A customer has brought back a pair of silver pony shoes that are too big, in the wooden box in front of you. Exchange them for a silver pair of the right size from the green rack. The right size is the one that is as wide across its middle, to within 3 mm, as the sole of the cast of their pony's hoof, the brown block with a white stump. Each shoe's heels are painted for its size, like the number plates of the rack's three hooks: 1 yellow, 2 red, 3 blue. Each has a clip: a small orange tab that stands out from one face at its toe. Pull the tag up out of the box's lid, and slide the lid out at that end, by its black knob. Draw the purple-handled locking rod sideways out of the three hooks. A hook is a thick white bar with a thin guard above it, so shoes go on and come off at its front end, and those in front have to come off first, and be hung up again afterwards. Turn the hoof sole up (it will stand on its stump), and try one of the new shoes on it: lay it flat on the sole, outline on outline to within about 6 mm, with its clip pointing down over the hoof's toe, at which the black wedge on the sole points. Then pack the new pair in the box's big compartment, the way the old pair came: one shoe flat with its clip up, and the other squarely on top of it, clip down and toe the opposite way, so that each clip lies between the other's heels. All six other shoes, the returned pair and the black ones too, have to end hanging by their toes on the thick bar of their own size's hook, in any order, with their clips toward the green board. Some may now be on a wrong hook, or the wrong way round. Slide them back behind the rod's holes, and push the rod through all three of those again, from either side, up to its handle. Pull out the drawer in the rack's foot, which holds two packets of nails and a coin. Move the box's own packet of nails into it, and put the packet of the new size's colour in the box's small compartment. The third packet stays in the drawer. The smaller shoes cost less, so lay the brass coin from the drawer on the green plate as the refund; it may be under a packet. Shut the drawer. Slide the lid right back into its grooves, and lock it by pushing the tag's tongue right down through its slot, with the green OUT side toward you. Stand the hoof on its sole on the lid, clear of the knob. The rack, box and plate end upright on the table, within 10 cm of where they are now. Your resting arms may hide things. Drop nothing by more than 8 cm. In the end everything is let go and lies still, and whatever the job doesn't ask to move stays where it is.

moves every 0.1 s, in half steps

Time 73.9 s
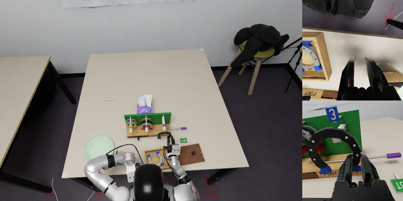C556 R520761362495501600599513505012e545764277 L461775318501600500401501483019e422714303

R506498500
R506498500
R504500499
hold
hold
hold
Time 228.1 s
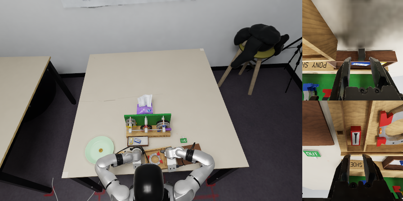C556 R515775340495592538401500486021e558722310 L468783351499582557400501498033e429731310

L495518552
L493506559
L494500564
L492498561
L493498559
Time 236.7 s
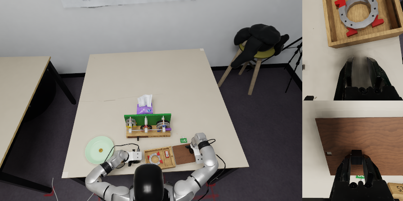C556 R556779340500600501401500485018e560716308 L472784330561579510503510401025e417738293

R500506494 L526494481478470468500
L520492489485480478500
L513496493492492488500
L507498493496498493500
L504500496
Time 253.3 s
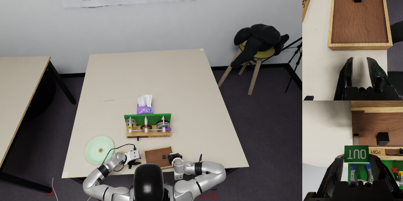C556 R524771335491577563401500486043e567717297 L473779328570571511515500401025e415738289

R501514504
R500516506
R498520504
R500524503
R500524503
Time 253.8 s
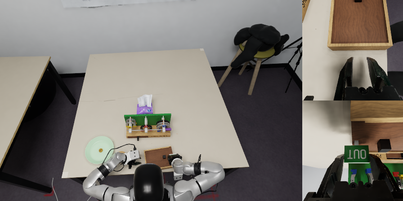C556 R523775335491577563401499486043e567720298 L473779328570571511515500401025e415738289

R501522501
R501514501
R500506503
hold
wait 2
R500504500497502500514 L490494501506510506500
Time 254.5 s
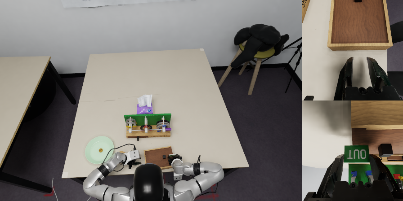C556 R524777335491576564401500486044e566721298 L473778327570571510514500401025e415738289

R500502500497500500511 L482488501511522512500
R500486503497500500508 L467480501519542520540
R500466508 L459476498523554527540
R497454511 L452474499526562530540
R496452510 L451476497525564532524
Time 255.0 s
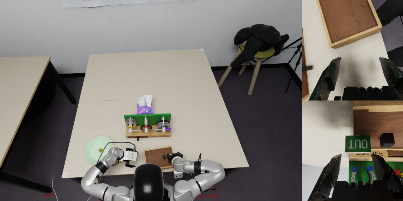C556 R524772338491577564401500486053e566718298 L466772328559581499478515404075e414732291

R497468506 L449478499525566532511
R499486501 L446478499526566533500
R499496499 L446482502526564533500
R499496501 L446484504525564535500
R500496500 L447490509523566533500
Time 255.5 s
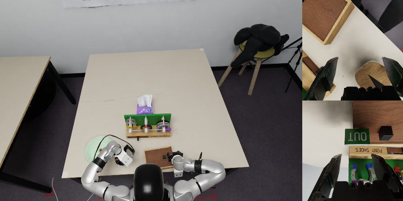C556 R523769338491577563401500486053e566716298 L455767328535593492430520432081e415729294

R499496501 L449494513523566533500
R500496500 L449504516522566532500e511478523
L450510517520568533500e512474522
L454520513515564530500
L459524512511558529500
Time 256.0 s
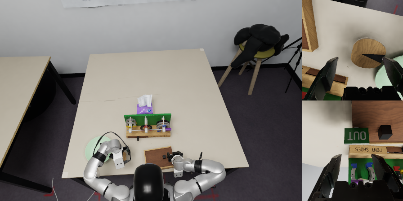C556 R523769338491577563401499486053e566716298 L445768331509600497403508478081e418725299

L469520511509542521500
L477512511508530517500
L487506507504516510500e503488506
L496502504501506504500e501486504
hold
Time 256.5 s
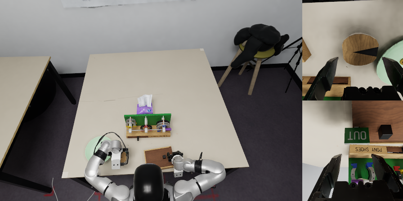C556 R523769338491577563401499486053e566715298 L442770333500600500400500496081e419724301

L499504499
hold
hold
hold
hold
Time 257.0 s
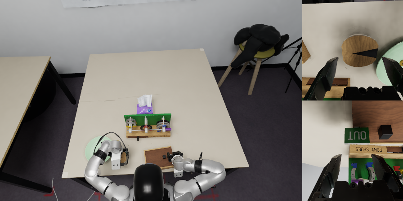C556 R523769338491577563401499486053e566715298 L442770333500600500400500496081e419724301

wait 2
L499516501
L500534503
L500540503
L501534504
L500526503e501496501
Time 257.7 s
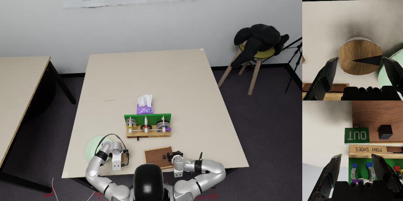C556 R523769338491577563401499486053e566715298 L442777333500600500400500495081e419727301

L501520501e501492501
L497516497
L499512496
L500504497
L502504496
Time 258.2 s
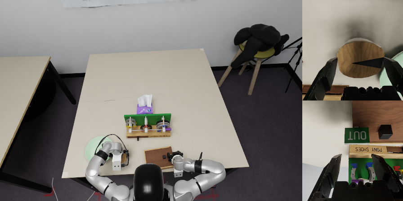C556 R523769338491577563401499486053e566715298 L441779333499600501400500495081e419726301

L503502497
hold
L501502499499500499460
L501502499499500499460
L501502499499500499460
L501502499500500500460
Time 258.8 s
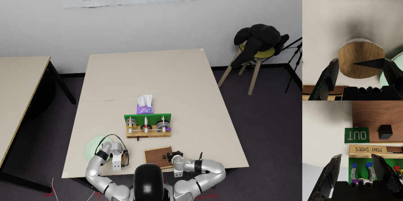C556 R523769338491577563401499486053e566715298 L441779333500600500400500495072e419726301

L501502499500500500460
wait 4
R486488497493502510500 L500474497
R472476494484502521500 L501448499
R454460483468502536509 L516438496498494477490
R445452478455502546509 L528444492498490458490
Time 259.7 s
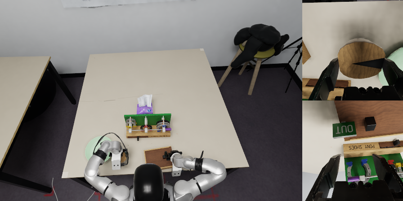C556 R518763337480581555402484488059e566712297 L443772332506600499400506493072e418723300

R441444473446502554505 L541448488497486436490
R440442472442502558500 L554442490500484425490
R443436472442502558500 L561440489499482418490
R443432472443500560500 L562436490498482416490
R444428473445498561500 L564434492498484416490
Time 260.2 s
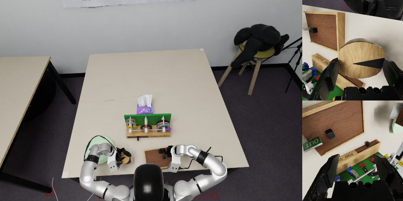C556 R506750331446582521417444505062e565708297 L453764328558581498420556478072e415724293

R445426475445498561500 L561430494498484416490
R447424479448498561500 L558428494496484415490
R448422480448498561500 L557424496496484415490
R454432483449496557500 L551422496496486415490
R458438485454496553500 L551420496499486415490
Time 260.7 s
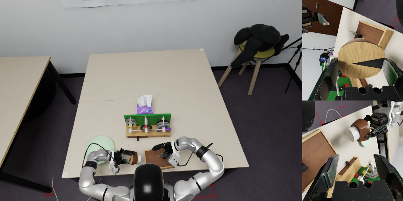C556 R495736326416554491446422531062e564710301 L465753325595532504472589463072e413730288

R469454491465498539500 L547422494498488416490
R478464494475500529500e495522513 L543424492496488418490
R487478498485500517500e498516507 L537426495498488422490
R493484501496500510500 L531430495497488428490
R496486504 L520444498500492448490
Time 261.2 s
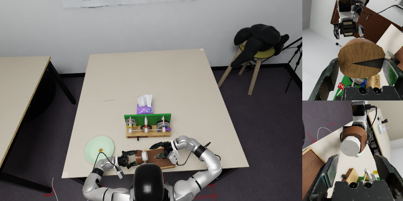C556 R491732324410540484457420542062e563714303 L475741323596474515530585457072e415742284

R497490503 L513456499501496463490
R497490503 L506474500502498482490
R497490503 L501484499503500492490
R498492504 L499490499
R499496501 L500490497
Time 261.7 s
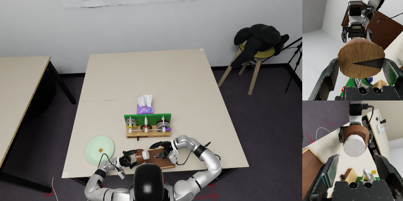C556 R491731324409538484459419542062e563714304 L476738323592464517539581457072e416745283

L500490497
L499490499
L499492499
L499494499
L500496500
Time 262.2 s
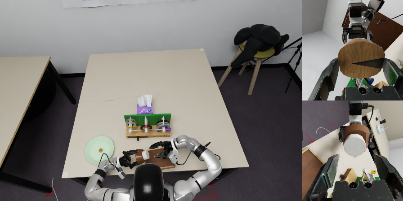C556 R491731325409538484459419542062e563714304 L476737323592463516540582458072e416745284

L500496500
hold
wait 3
R482508495
R465516492501500501500
R458524491
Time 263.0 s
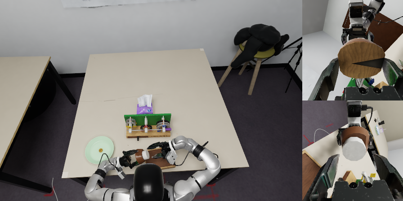C556 R487732323408536484460418542062e562715305 L476737323592463516540581458072e416745284

R459526492
R468522495
R476518498
R489512500
R497510500
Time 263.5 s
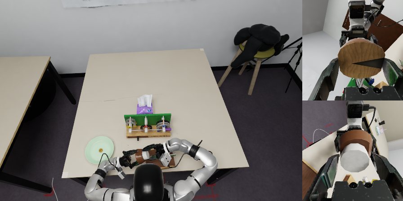C556 R481734322408537484460418542062e559716308 L476737323592463516540581458072e416745284

R501508501
R501506501
R501506501
R501506501
R501506501501500499460
R500504500500500500460
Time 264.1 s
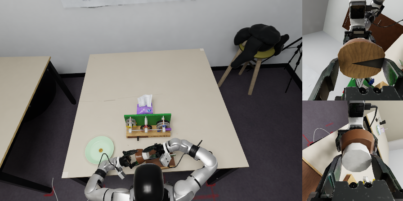C556 R481735322409538485460419541047e559716308 L476737323592463516540581458072e416745284

R500502500500500500460
R500500500500500500460
R500500500500500500460
R500500500500500500460
hold
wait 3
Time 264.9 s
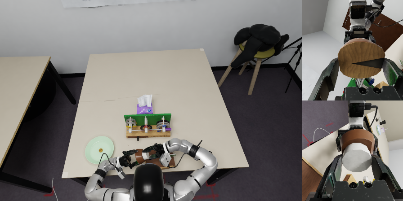C556 R481735322409538485459418541046e559716308 L476737323592463516540581458072e416745284

L500500500500500500514
L500500500500500500511
L500500500500500500509
hold
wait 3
L484508498
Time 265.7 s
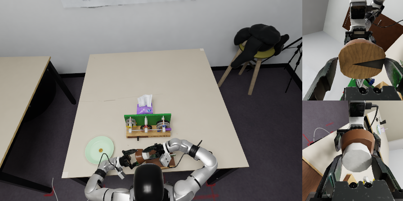C556 R481735322409538485459419541046e559716308 L476737323592463515540582458081e416745283

L470514495
L456520495
L452520493
R515502505504500490490 L468514495
R531504509509498478490 L485508495
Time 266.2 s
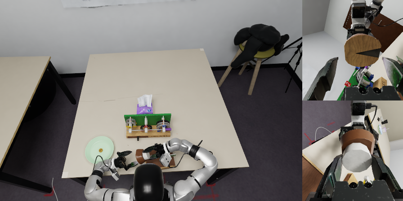C556 R482736322410542485456420540046e559715308 L468739322591462515541581458081e416745283

R546514517515496461490 L496506498
R555524522518494447490 L497504500
R549546525517494437490 L499506501
R542560526517496434490 L500504500
R532574528519496430490
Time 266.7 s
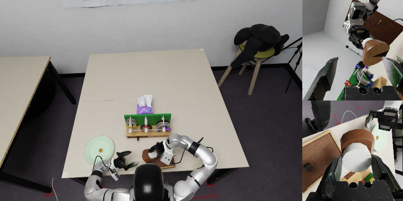C556 R491744326437576486424441525046e556710310 L468740321591462516541581458081e416745283

R530578529520496428490
R523580527520496428490
R522580526521496430490
R518572524521496435490
R518564524521498441490
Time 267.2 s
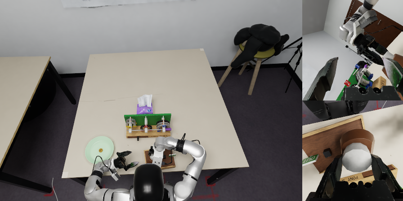C556 R494760328483598494402483512046e545710318 L468740321591463516540581458081e416745282

R514546523517500457490
R512530522513502468490
R512512519510504482490
R508502514509502492490
R507498513507502496490
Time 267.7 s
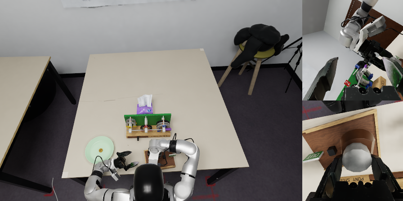C556 R495766329499600498401499511046e538711321 L468740321591463516540581458081e416745282

R505498511506502497490
R504496513506502497490
R504496513506502497490
R504498510
R503500506
hold
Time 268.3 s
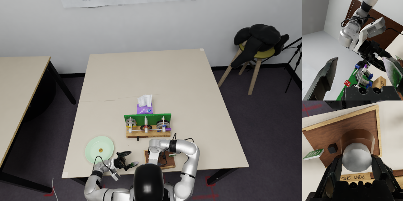C556 R496765331500600500401500512046e538710321 L468740321591463516540581458081e416745282

hold
hold
R500514500
R500530500496504498490
R500536500496504498490
R499532499
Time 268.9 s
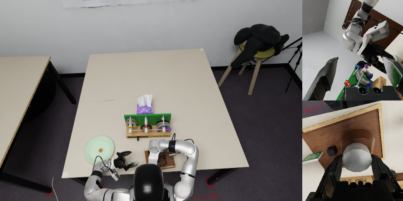C556 R496769331502600499401502514046e537712322 L468740321591463516540581458081e416745282

R500524500e491498503
R499520499e490496501
R502514496
R497508491494500500490
R497504491
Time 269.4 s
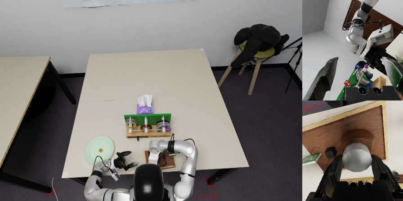C556 R496772332502600501401502514046e536712322 L468740321591463516540581458081e416745282

R497502491
R497502491
R497502491
R497502494
R499502496
